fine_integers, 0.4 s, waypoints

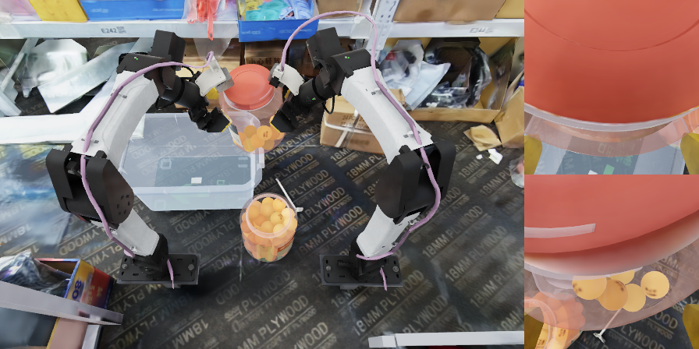R 340 -55 418, 22 61 -76, 92 -39 -3, 93. L 340 101 421, 27 -63 -73, -92 -40 1, 93. Camera -197 -12 1011, 50 1 -86, 1 -100 0
33989,-5508,41844,-21901,-14376,-7725,9349,34047,10116,42066,21751,-14212,8498,9255

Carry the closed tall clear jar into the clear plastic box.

32970,3834,44250,-19676,-15345,-8644,9414,31976,14149,43533,20942,-13870,9151,9288
